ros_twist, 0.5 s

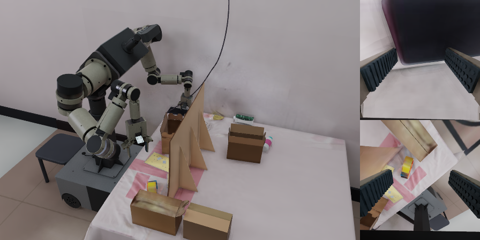R 329 -438 382, -1 -1 -100, -69 -72 2, 76. L 232 524 17, -16 36 -92, -99 0 17, 66. Camera 886 -1413 1325, -28 78 -56, 94 34 0

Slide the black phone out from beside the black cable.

right_twist: {linear: {x: 0.000, y: 0.000, z: 0.000}, angular: {x: 0.00, y: 0.00, z: 0.00}}
right_gripper: {position: 0.076}
left_twist: {linear: {x: -0.047, y: -0.002, z: -0.001}, angular: {x: 0.00, y: 0.00, z: 0.05}}
left_gripper: {position: 0.064}
